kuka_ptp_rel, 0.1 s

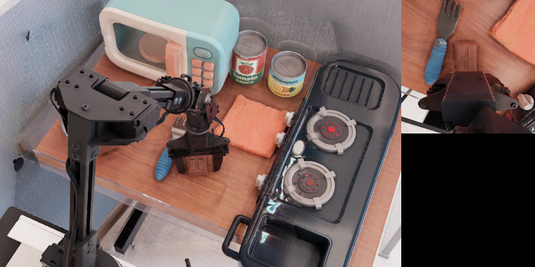R joints -7 19 29 -5 47 -32, 271 -45 24, -11 -6 -99, 46 -89 1, 46. Camera -170 -238 856, 50 21 -84, 39 -92 0

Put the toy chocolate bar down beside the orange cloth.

PTP_REL {A1 0.07, A2 0.01, A3 0.30, A4 -0.19, A5 -0.40, A6 0.29}
GRIP(3.2)
